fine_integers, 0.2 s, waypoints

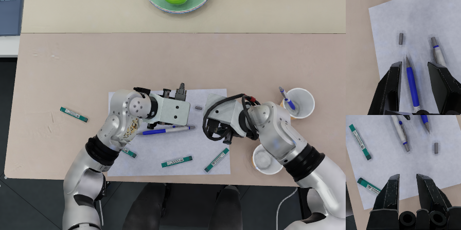R 281 -82 75, 0 54 -84, 96 -24 -15, 19. L 316 7 50, 7 -56 -82, -97 16 -19, 30. Camera 164 -25 864, 18 5 -98, 3 -100 -5
28094,-8170,7465,-21240,-15904,-4674,1928,31600,735,5010,17140,-21313,7277,2957

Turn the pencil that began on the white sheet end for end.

27926,-7583,6639,-21135,-14959,-4643,2009,29774,3722,5425,19233,-21175,5494,3050
